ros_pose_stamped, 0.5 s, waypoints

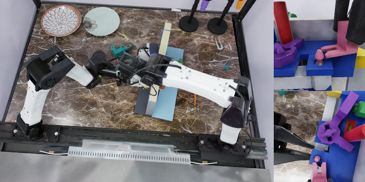R 219 -42 190, 48 5 -88, 10 -100 0, 15. L 249 -28 115, -16 -99 0, -99 16 0, 12. Camera -156 -26 926, 39 1 -92, 6 -100 2
right_pose: {position: {x: 0.2194, y: -0.0416, z: 0.1902}, orientation: {x: -0.968, y: -0.047, z: -0.248, w: 0.013}}
right_gripper: {position: 0.0153}
left_pose: {position: {x: 0.2493, y: -0.0280, z: 0.1147}, orientation: {x: 0.458, y: -0.540, z: 0.457, w: 0.539}}
left_gripper: {position: 0.0122}

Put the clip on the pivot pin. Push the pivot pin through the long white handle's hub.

right_pose: {position: {x: 0.2200, y: -0.0403, z: 0.1857}, orientation: {x: -0.968, y: -0.048, z: -0.245, w: 0.008}}
right_gripper: {position: 0.0000}
left_pose: {position: {x: 0.2472, y: -0.0293, z: 0.1137}, orientation: {x: 0.457, y: -0.542, z: 0.455, w: 0.539}}
left_gripper: {position: 0.0003}
